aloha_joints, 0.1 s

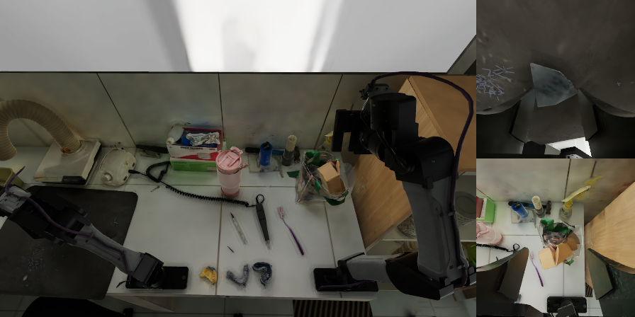R joints 20 76 116 -76 17 11, 276 -254 424, 83 -1 -55, 0 -100 1, 87. L joints 68 126 98 -52 2 12, 161 711 40, 11 17 -98, 83 -56 0, 62. Camera -159 34 956, 57 1 -82, 1 -100 -1
[1.187, 2.192, 1.714, -0.900, 0.040, 0.210, 0.71, 0.358, 1.330, 2.033, -1.325, 0.304, 0.196, 1.00]

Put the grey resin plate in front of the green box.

[1.099, 1.988, 1.571, -0.958, 0.013, 0.170, 0.67, 0.358, 1.330, 2.033, -1.325, 0.304, 0.196, 1.00]
